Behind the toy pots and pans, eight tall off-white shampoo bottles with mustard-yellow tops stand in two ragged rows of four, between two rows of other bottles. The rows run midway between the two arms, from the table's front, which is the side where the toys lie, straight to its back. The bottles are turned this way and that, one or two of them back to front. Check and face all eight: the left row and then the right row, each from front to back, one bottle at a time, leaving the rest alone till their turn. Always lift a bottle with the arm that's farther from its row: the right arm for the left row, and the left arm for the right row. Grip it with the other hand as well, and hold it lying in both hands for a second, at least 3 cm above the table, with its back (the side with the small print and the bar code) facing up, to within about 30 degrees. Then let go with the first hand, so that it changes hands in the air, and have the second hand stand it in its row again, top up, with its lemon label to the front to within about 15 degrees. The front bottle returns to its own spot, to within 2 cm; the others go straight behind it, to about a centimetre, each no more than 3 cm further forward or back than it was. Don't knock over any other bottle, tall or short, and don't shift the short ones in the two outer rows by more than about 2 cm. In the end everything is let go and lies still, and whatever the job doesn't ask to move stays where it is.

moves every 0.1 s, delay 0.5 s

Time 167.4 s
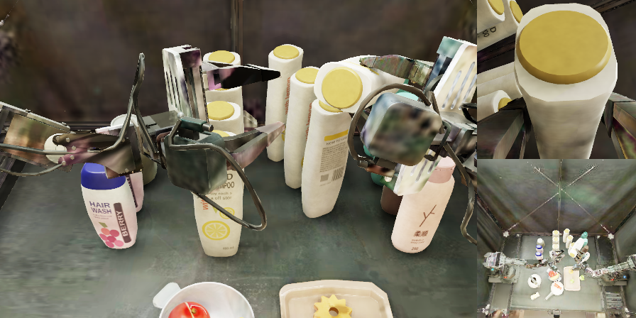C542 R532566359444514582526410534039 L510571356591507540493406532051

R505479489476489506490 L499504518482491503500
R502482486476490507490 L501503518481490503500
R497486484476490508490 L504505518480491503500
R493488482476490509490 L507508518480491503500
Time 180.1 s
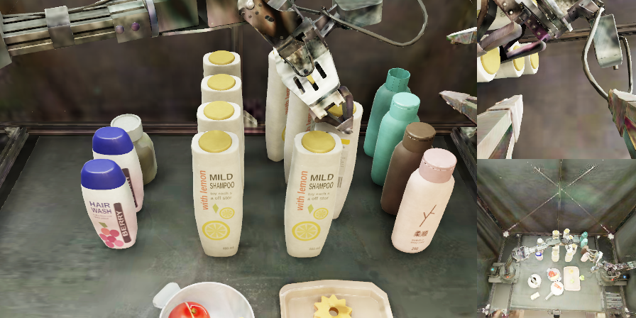C542 R553561354426521564494403524052 L535595378562578509487499599043

L501503501
L501502502
L501502501
L501502501
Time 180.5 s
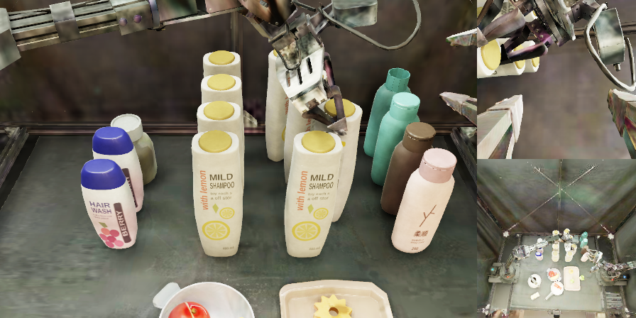C542 R553562354426521564493403523052 L535595378563578498504500600043

L501502501
L500502501
L500502501
L500502501
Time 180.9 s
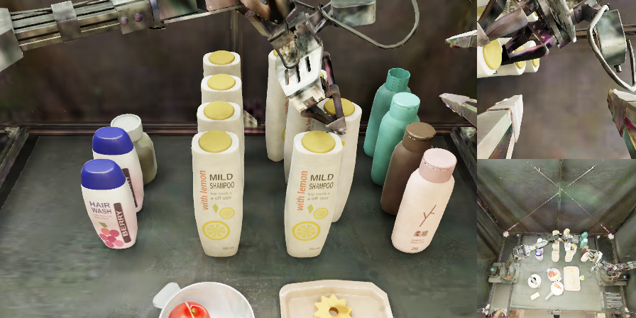C542 R553562354426521564492403523052 L535595378563577496506500600043

hold
L499502501
L500502500
L499502501
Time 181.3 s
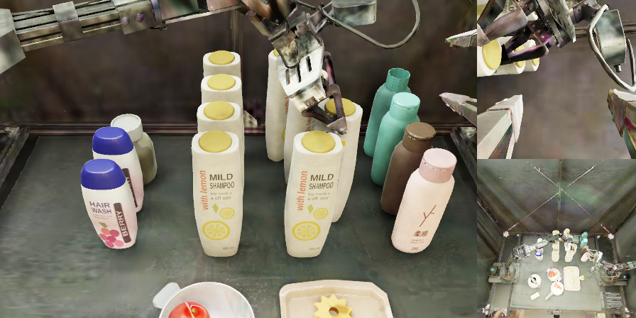C542 R553562354427521565493403523052 L536595378563577496506500600043

hold
L500501500500500500514
L500501500500500500509
L500501500500500500508
L501493500
L502490498
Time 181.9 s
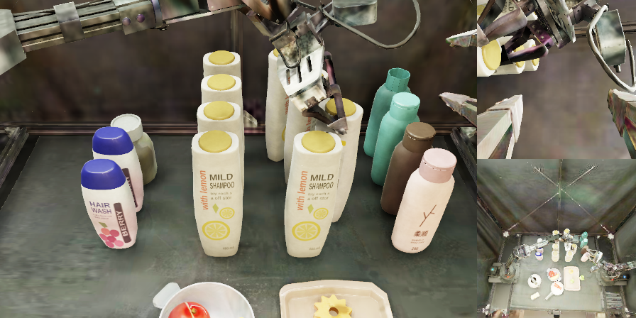C542 R553562355427521565493403523052 L536595378563577496506500600043

L502490497
L502492497
L502492497
L500492498
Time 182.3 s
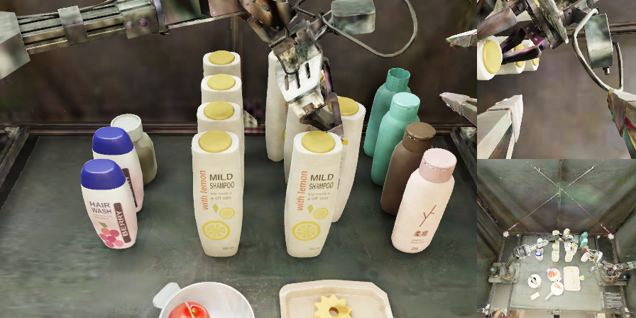C542 R553562355427521565493403523052 L535598379561579496506501600051

L501493499501496500500
L501495501501491501500
L501497500500484503500
L502497499500481504500
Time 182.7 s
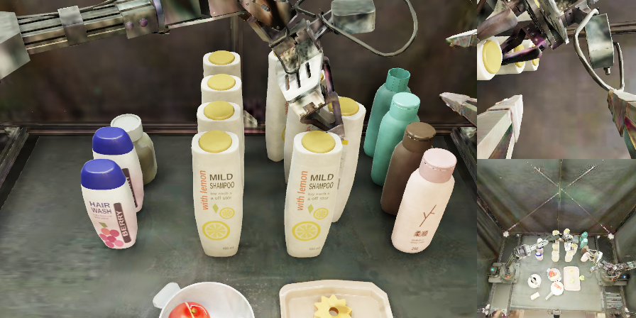C542 R553562355427521565493403523052 L535598379562578496505501600051

L502497499501479504500
L503498500501479504500
L503501500501482504500
L502505501501485504500
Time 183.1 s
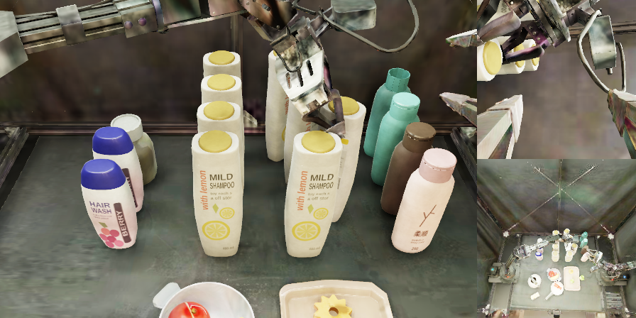C542 R553562355427521565493403523052 L535598380560580502494502600051

L502509501500492504500
L502509501501497503500
L502509501
L502509501
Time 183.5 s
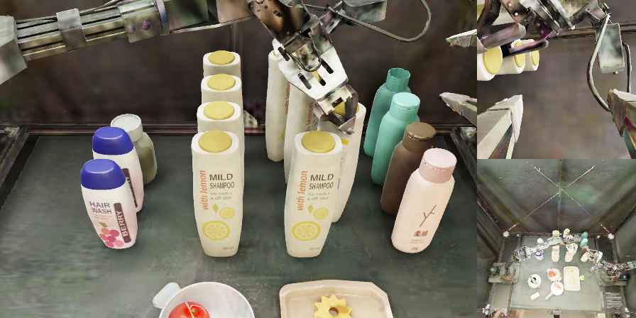C542 R553562355427521565493403523052 L535595379556582515471502596051

L502508501
L502507500
L501507500
L501503500
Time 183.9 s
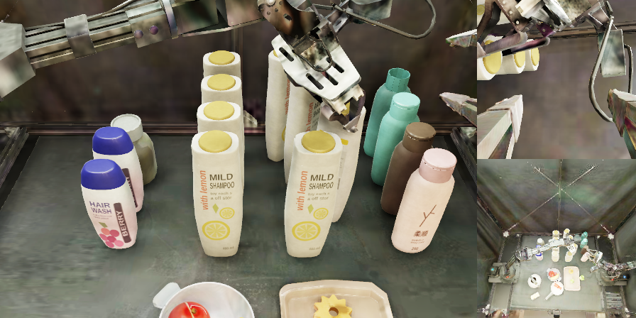C542 R553562355427521565493403523052 L535595380552583520463501593051

L500502501
hold
hold
hold
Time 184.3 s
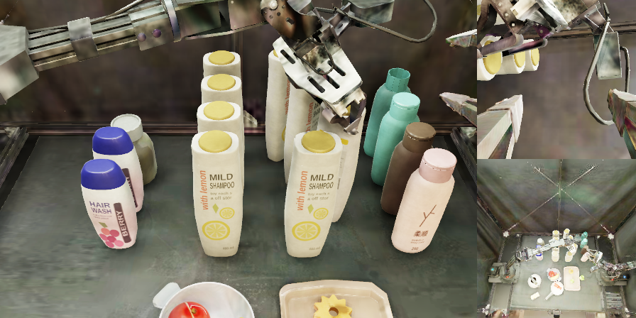C542 R553562355427521565493403523052 L536596380551583521462500593051

L500501500500500500460
L500500500500500500460
L499501500500500500460
L500500500500500500460
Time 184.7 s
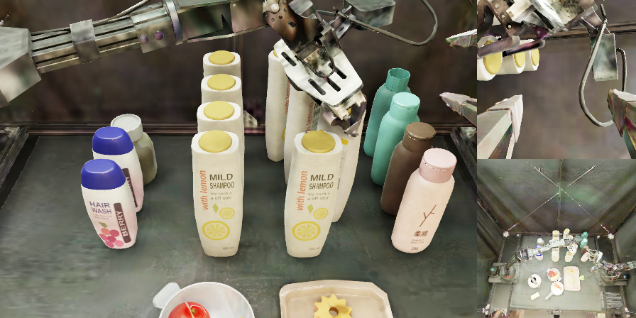C542 R553562355427521565493403523052 L536597380551583521462500593051

L500500500500500500460
hold
hold
hold
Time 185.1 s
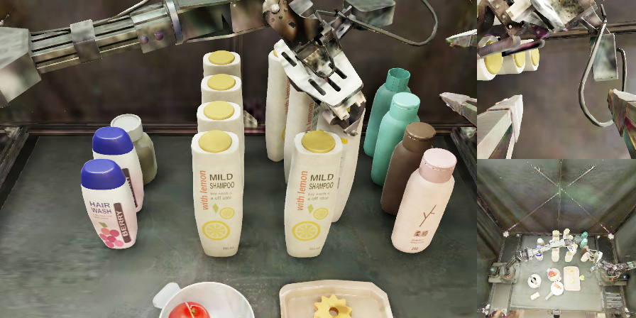C542 R553562355427521565493403523052 L536597380551583521462500593047

hold
L500498499500504500490
L500496499500508499490
L501495498499513499490
L500495497499516499490
L500496496499518499490
L501495496499518499490
L501497497499518499490
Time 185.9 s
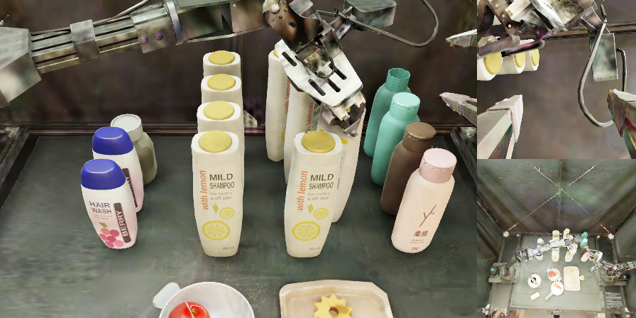C542 R553562355427521565493403523052 L536597379552583519467499594047

L501497499499518499490
L501498499499515499490
L500499499499513500490
L500500499499508500490
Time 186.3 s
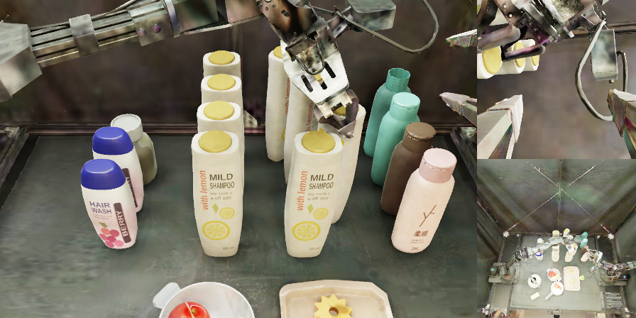C542 R553562355427521565493403523052 L536597379554584508487499599047

L500498498499504499490
hold
hold
L500499498
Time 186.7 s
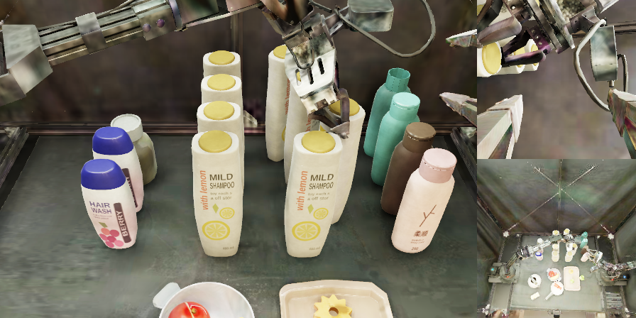C542 R553562355427521565493403523052 L536597379555583497507499600047

L500499498
L500499498
L500499499499500500514
L500499499499500500506
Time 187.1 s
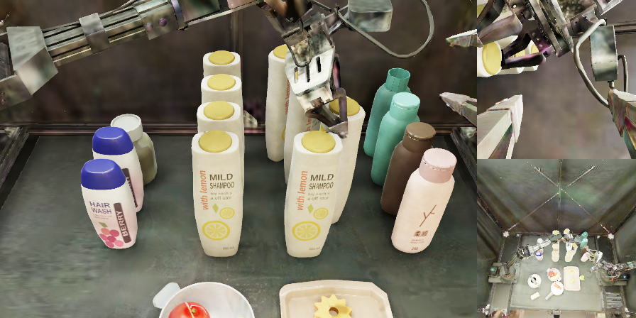C542 R553562355427521565493403523052 L536597379555583495510499600047

L500499499499500500505
hold
hold
hold
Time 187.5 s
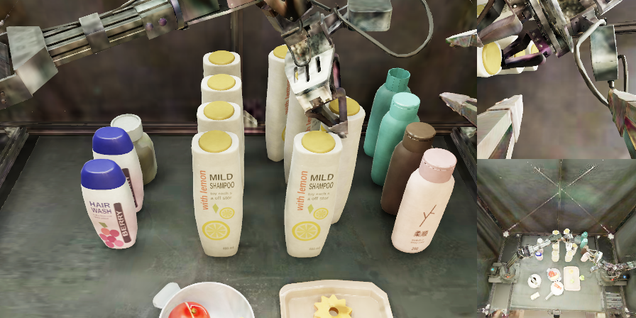C542 R553562355427521565493403523052 L536597379555583495510499599047

hold
hold
L497501500
L494500501
L488498501
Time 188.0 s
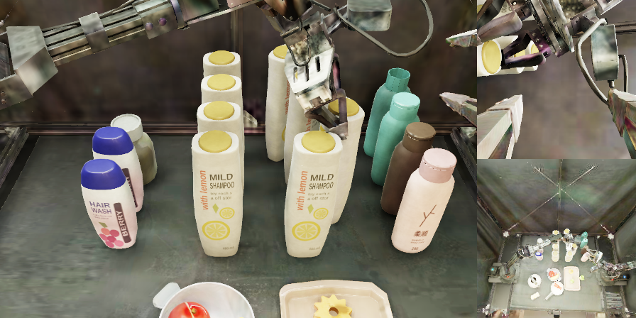C542 R553562355427521565493403523052 L536596378555583494510501599051

L482491502
L476481503
L472476505
L478455504500492496500
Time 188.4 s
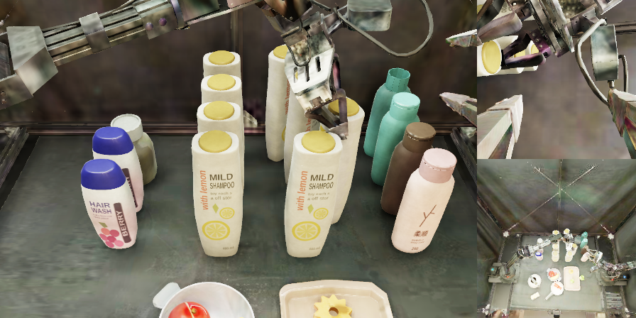C542 R553562355427521565493403523052 L536598378554584494510501600051

L485438502499485494500
L491439498499480494500
L496446496501479495500
L501461490502479496500
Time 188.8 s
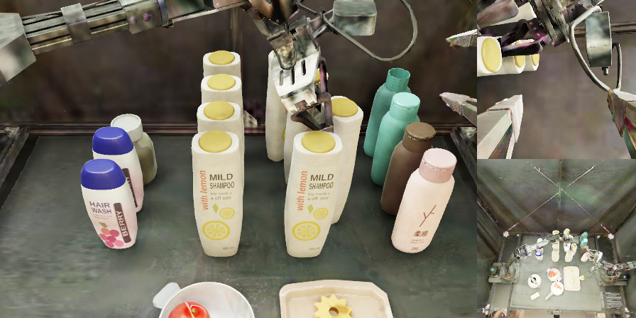C542 R553562355427521565493403523052 L529596378554584493510501599051

L503473486503480496500
L505484487504480497500
L505490488505479497500
L505498488504479498500
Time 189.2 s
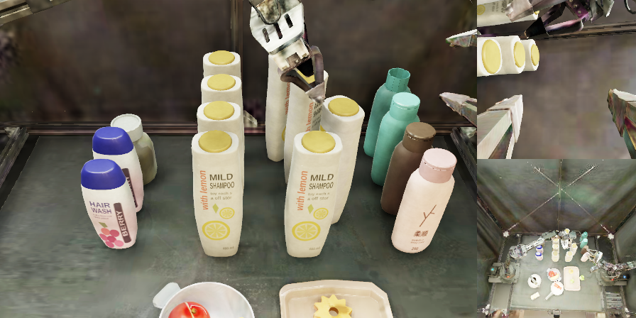C542 R553562355427521565493403523052 L526580380558581505486504599051

L505503488504479498500
L504512488504479500500
L504518489505479501500
L503516493504486502500
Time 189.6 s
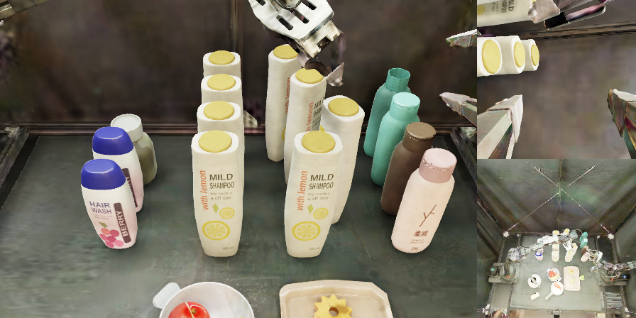C542 R553562355427521565493403523052 L528575376557579522459503591051

L501513495504489501500
L500511497503488500500
L499512498503488500500
L500511497503491501500
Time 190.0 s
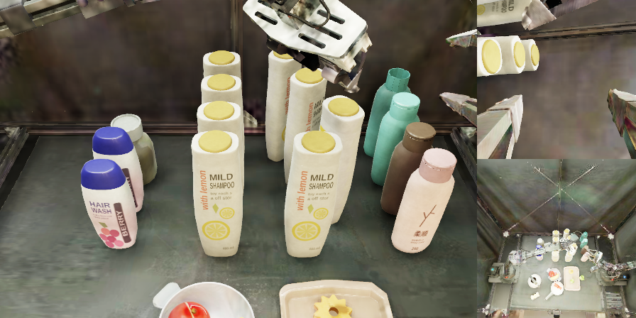C542 R553562355427521565493403523052 L529577371550577539436503577051

L499508497503492501500
L498508499503491500500
L497509499503490500500
L497509498503489500500
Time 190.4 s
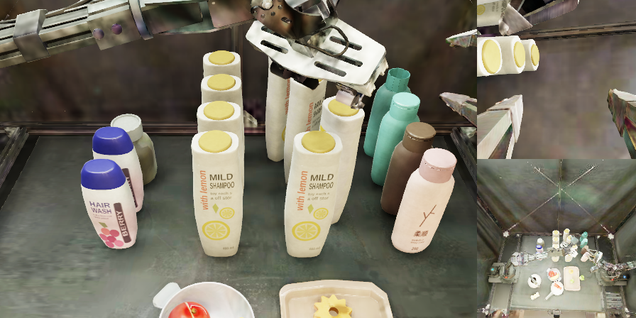C542 R553562355427521565493403523052 L530580369545576547426502567051

L498507499503493501500
L499503499502497501500
hold
hold
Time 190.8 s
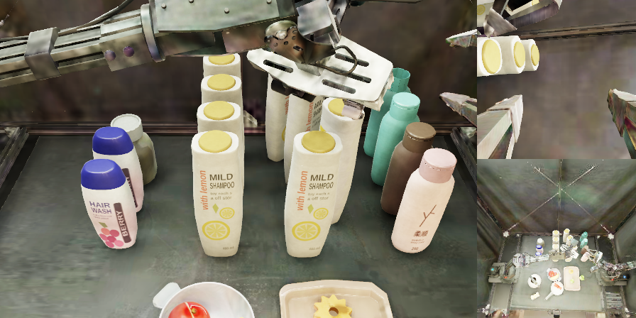C542 R553562355427521565493403523052 L529583368538575554418502557051

hold
R501499499 L505511509
R503500499 L510523518
R504500499 L512527522500501500500
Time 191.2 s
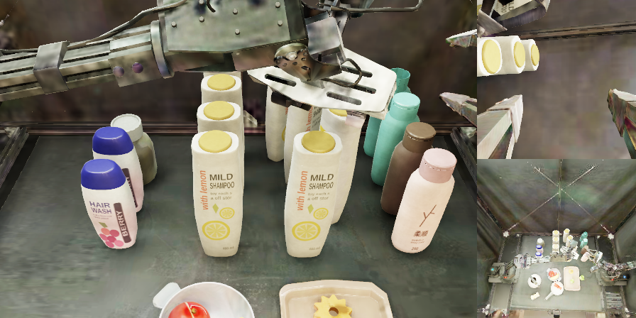C542 R553562355427521565493403523052 L529585367535575556414501552051

R503500497 L511523526
R502501497 L506514521
R500502497 L505509518
R499502498 L507507515
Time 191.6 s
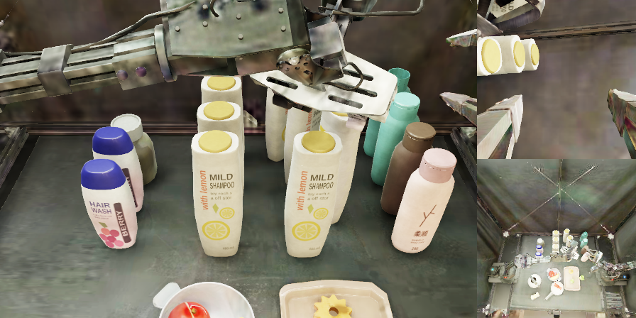C542 R554562355427521565493403523052 L531588368535575557415500552051

R499502498 L505505513
R500502499 L503502512
R500502499 L503500513
R499502498 L502500510
